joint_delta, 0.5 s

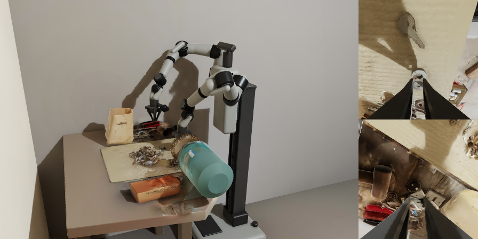R joints -98 28 -106 -88 24 11 -52, 426 -92 132, 0 1 -100, 88 48 0, 21. L joints 46 151 65 -139 75 46 -23, 334 148 32, 1 0 -100, -100 -2 -1, 13. Camera 918 1698 806, -32 -88 -34, -94 34 0

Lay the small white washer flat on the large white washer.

R500500500500500500500501 L524518496512498491519487
